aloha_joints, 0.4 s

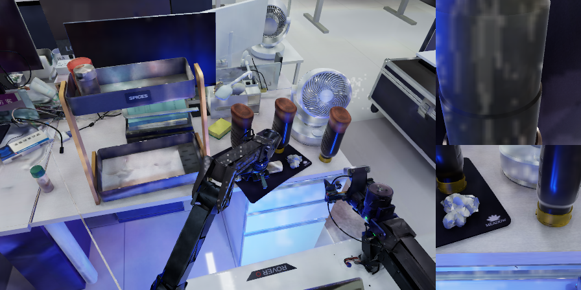R joints 0 2 1 -12 1 2, 238 -304 103, 97 -2 -26, -3 -100 -3, 88. L joints -48 138 118 -46 -14 -133, 408 -85 26, 41 -13 -90, 91 1 41, 33. Camera -286 236 867, 71 -17 -69, -24 -97 0
[-0.830, 2.409, 2.053, -0.795, -0.246, -2.323, 0.38, -0.002, 0.027, 0.011, -0.210, 0.024, 0.043, 1.00]

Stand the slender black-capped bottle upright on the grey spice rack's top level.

[-0.829, 2.409, 2.052, -0.792, -0.244, -2.322, 0.00, -0.002, 0.027, 0.011, -0.210, 0.024, 0.043, 1.00]
